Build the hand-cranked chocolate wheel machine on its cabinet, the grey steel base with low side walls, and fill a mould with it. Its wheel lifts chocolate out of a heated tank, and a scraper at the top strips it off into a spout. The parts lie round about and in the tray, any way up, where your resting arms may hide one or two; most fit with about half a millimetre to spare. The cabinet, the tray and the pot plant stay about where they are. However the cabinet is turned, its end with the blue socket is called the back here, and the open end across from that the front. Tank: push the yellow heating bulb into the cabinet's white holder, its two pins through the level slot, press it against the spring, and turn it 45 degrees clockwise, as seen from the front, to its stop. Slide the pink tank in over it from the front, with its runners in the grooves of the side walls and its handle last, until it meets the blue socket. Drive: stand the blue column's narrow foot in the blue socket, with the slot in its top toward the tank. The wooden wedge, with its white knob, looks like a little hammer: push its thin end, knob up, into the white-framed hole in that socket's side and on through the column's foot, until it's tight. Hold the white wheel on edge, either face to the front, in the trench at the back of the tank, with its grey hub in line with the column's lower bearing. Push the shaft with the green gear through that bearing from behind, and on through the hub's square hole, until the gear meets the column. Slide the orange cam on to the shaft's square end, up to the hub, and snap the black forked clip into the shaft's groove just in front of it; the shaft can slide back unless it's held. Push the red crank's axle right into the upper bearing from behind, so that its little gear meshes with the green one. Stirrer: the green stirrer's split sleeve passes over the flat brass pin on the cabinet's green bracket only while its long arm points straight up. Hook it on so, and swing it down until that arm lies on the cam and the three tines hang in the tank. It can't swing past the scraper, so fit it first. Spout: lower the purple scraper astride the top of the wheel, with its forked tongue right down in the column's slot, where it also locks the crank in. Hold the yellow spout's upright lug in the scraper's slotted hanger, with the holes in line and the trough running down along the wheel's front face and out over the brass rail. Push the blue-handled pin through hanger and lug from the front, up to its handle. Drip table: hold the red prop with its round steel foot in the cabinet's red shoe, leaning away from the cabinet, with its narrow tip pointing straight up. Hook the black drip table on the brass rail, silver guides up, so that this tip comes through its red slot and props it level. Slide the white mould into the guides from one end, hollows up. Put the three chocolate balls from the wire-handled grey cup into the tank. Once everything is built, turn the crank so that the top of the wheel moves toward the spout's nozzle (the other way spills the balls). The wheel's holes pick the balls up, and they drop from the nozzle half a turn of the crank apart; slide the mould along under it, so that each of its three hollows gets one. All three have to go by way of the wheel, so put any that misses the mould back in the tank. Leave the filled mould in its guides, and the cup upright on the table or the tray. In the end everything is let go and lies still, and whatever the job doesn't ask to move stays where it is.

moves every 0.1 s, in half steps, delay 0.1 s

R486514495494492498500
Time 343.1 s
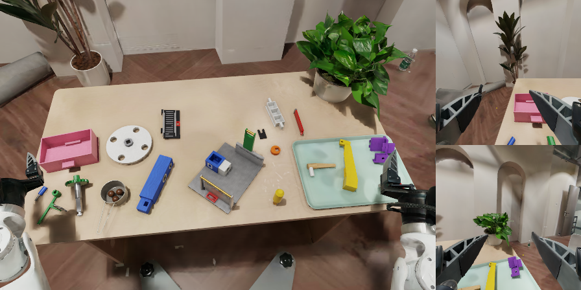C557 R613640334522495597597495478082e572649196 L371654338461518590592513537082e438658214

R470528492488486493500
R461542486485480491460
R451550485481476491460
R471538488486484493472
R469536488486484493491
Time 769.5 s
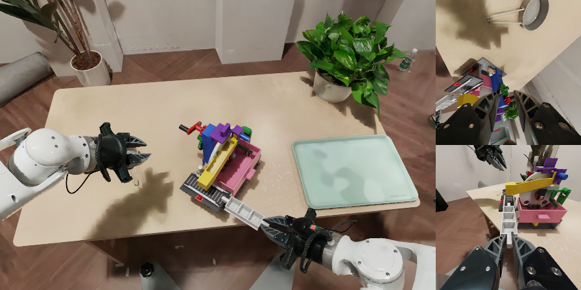C557 R530676305428551546554500584008e627590244 L456656347552569551454472585024e389585248

hold
hold
hold
R498502504
R496504504
R496502506
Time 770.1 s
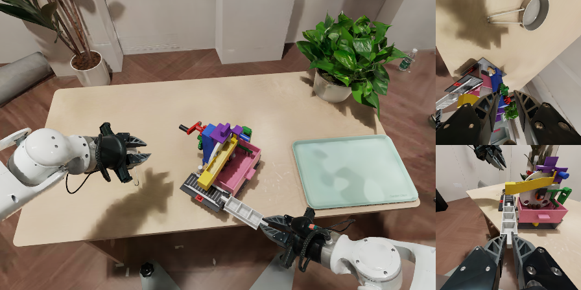C557 R529676306428552546554500584008e627593243 L456656347552569551454472585024e389585248

R496502508500500502493
R496500508
R496500506
R496498504
R496498506
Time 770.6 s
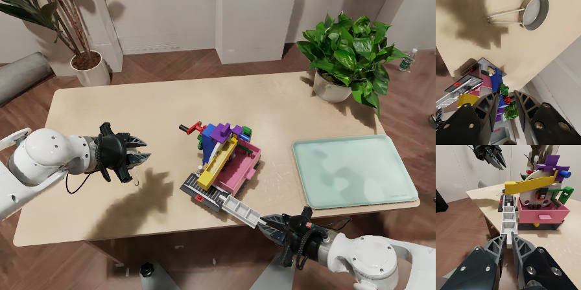C557 R528677306428551546554501584008e627596241 L456656347552569551454472585024e389585248

R496498504
hold
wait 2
R500496502
R502494502
R498496504
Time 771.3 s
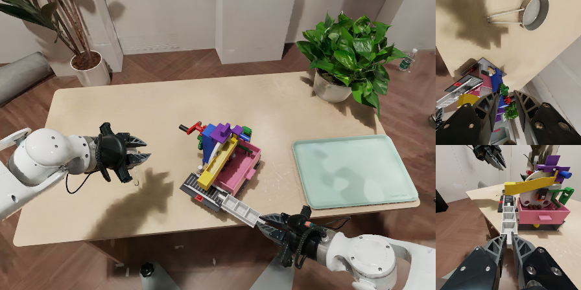C557 R528677307427551546554501584008e627597241 L456656347552569551454472585024e389585248

R496498504
R492498503
R494498506
R494498506
R494500506
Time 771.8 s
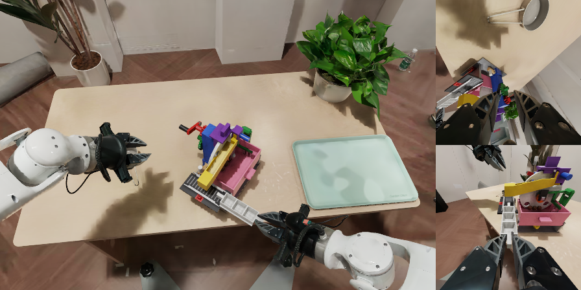C557 R526676308427551546554501584008e627599240 L456656347552569551454472585024e389585248

R494502504
R494500506
R494500506
R494500506
R494500506
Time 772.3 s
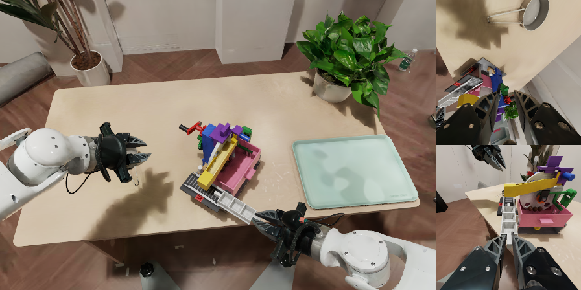C557 R525677309427551546554501584008e626603239 L456656347552569551454472585024e389585248

R494500506
R494500506
R492500505
R492500505
R490500505
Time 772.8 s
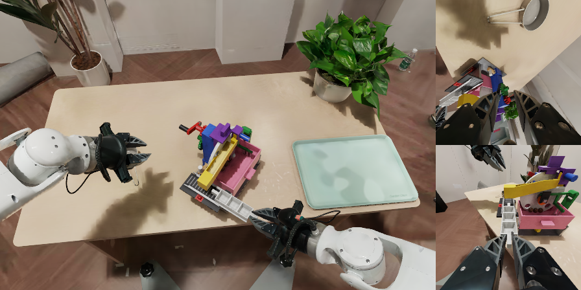C557 R523677310428551546554501584008e625607238 L456656347552569551454472585024e389585248

R490500505
R490500507
R494500504
hold
hold
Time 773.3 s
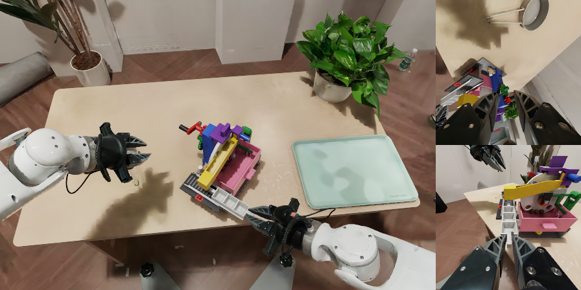C557 R521676312427551546554501584008e624612237 L456656347552569551454472585024e389585248

hold
R494500504
R490500507
R492500505
R492500505
R490500505
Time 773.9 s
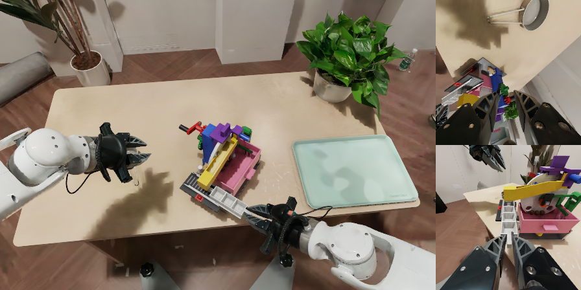C557 R519677313428551546554501584008e623615237 L456656347552569551454472585024e389585248

R494500504
R492500503
R490500507
R490500505
R490500505
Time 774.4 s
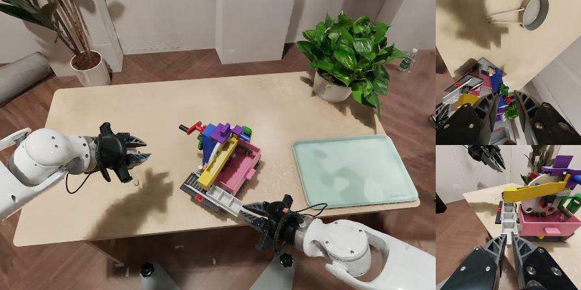C557 R517677314428551546554501584008e622618237 L456656347552569551454472585024e389585248

R490500507
R492500505
R490500505
R488500507
R490500505
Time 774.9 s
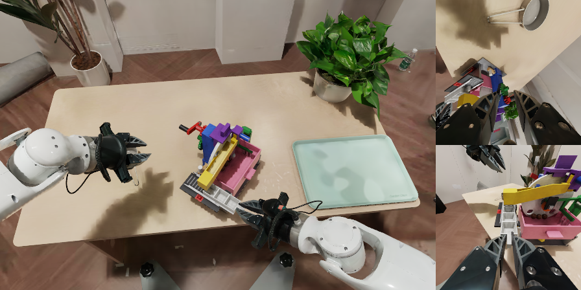C557 R515676316428551546554501584008e620622238 L456656347552569551454472585024e389585248

R490500505
R490500507
R490500505
R490500505
R488502507
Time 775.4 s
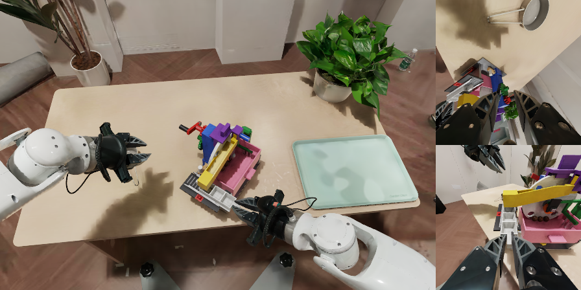C557 R512676317428551546554501584008e618626239 L456656347552569551454472585024e389585248

R490502505
R496500502
hold
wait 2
L507498510504512502500
L515494521508526506500
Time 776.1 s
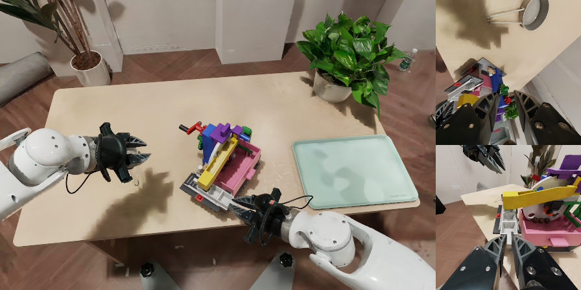C557 R511676318427551547554501584008e617628239 L457656347553568550456472585024e389585249

L514492529509530509500
L514490531509532509500
L514492531509532509500
L514492531509530509500
L514494531509532509500
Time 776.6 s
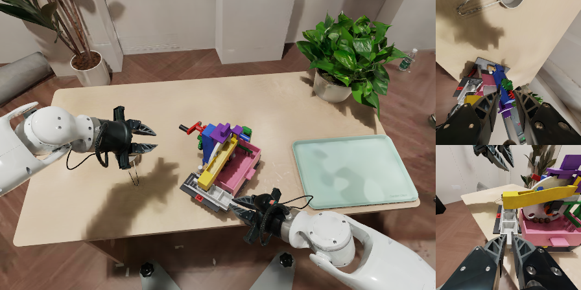C557 R511676318427551546554501584008e617628239 L462654353562569539485462591024e394582260

L516492531509532509500
L516492533509530509500
L516492531509532509500
L516496531509532509500
L516496531509530509500
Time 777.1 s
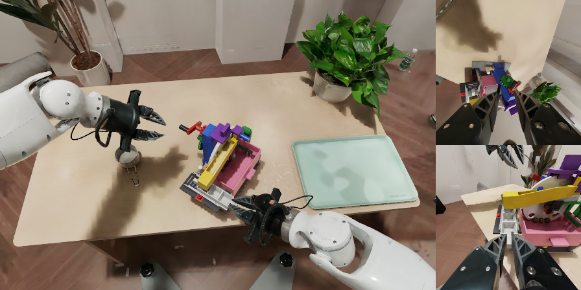C557 R511676318427551546554501584008e617628239 L466652360567570525516455588024e402581273

L509498521506518506500
L509502517504514504500e521514523
L513508513506518504500e524518526
L517504513506518504500
L509502509504512504500
